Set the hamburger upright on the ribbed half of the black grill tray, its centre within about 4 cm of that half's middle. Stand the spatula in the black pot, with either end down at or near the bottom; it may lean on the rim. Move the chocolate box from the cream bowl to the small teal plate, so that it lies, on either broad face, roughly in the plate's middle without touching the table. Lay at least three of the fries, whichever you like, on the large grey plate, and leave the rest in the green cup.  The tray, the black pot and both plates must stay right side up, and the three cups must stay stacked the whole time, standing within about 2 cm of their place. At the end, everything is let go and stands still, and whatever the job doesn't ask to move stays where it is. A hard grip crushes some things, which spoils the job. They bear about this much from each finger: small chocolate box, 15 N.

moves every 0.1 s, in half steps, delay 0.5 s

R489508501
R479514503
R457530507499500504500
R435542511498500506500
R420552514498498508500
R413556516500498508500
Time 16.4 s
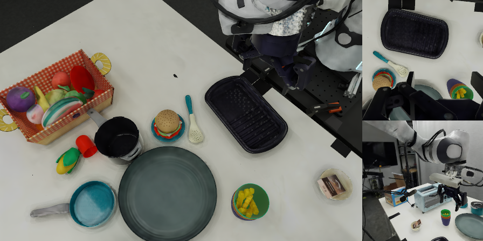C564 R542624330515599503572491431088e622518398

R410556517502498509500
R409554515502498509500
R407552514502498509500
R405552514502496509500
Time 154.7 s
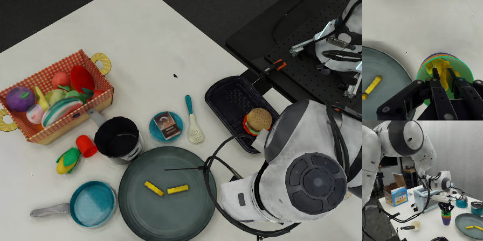C564 R539674281501599513577507437019e590539354

R509496496
R505498497
hold
hold
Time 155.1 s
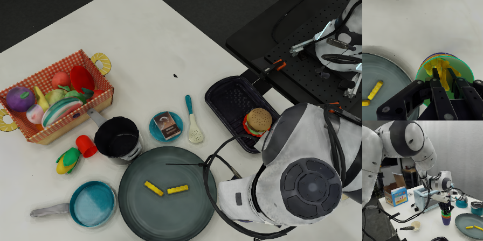C564 R539675281503599514575508434019e590540353

hold
hold
hold
hold
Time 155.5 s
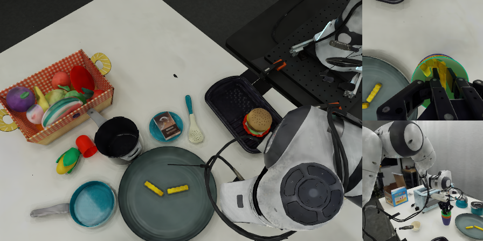C564 R540674280504599515574507433019e591540352

hold
R499488502496488501500
R497476503493480502500
R496470507491466504481
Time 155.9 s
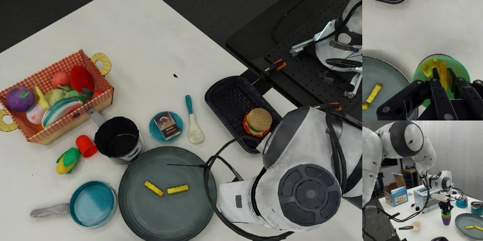C564 R540674280505599516574507433019e591541352

R497464512489458503481
R499472518487452503483
R501480525489448503494
R503488528489446503500
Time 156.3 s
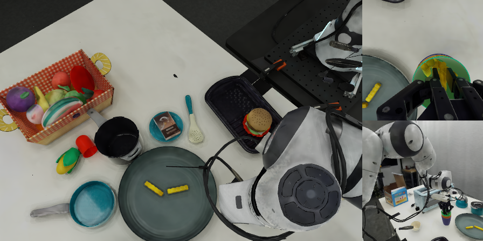C564 R540674280504599515577506437019e591540353

R503492528491444504500
R501492525491444504500
R500490525491444504500
R498490524491442504500
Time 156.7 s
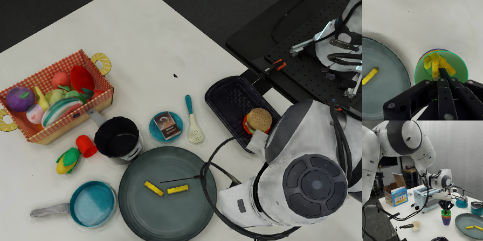C564 R538671279502599511589503455000e591538355

R496488524491442504500
R494492523493442502500
R492494521496444501500
R493498517497444503500
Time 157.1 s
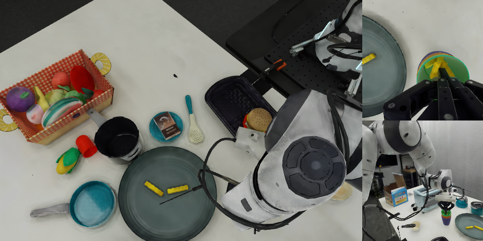C564 R538671281502600508598500480000e591537357

R493504511497446503500
R497508510497460505500
R498512508497476505500
R498514506498486506500
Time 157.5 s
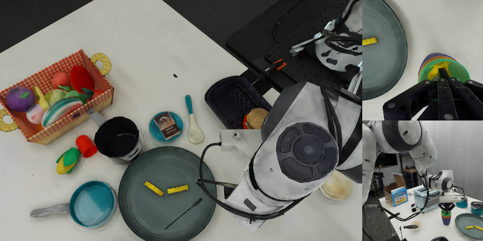C564 R537671283502600505600497508000e590536359

R498514506498492506500
R499510504498494506500
R498506501497496505500
R498502501497496505500
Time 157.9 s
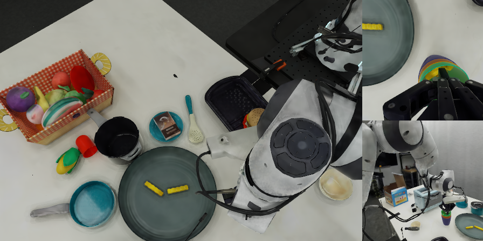C564 R536671283502600505596497528000e589536360

R498502501497496505500
R498502501497496505500
R499502504497498505500
R498502506
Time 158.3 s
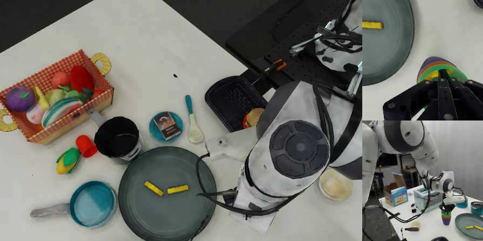C564 R537673284502600505595496530000e588537360

R501498504
R501496502
R502494501
R502494501
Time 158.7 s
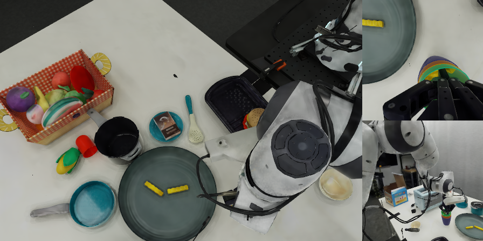C564 R536673283501600504595498532000e588537360

R501494502
R501494502
R501496502
hold
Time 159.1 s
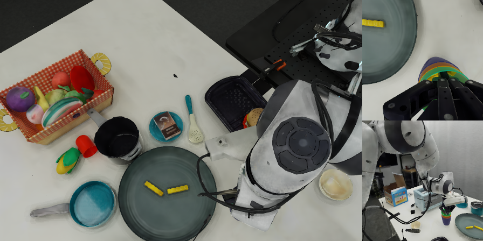C564 R536674284500600503595499532000e588536361

hold
hold
hold
hold
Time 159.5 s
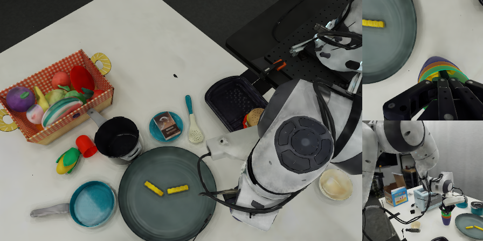C564 R536673284499600503595500531000e588536361

R500504500
R500506500
R498506499
R498504499
R498504499
R498504499
R498504499
R498504499
R497504497
R497504497
R499504498
R499504498
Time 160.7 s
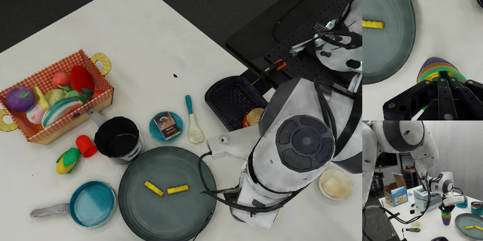C564 R537673284500600504595499531000e588536361

R499504498
R499504498
R499502496
R499502496
R499500496
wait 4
R499490498502504501500
R499480496504508501500
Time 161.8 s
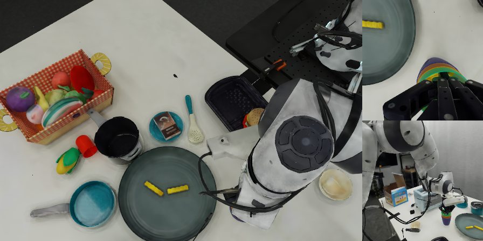C564 R537674284499600503595500531000e588536361

R503476495506520502514
R507474498510532501506
R510478503510540501510
R511480505510544501500
R510486509510546501512
R510488509508548500507
R510488509508548500505
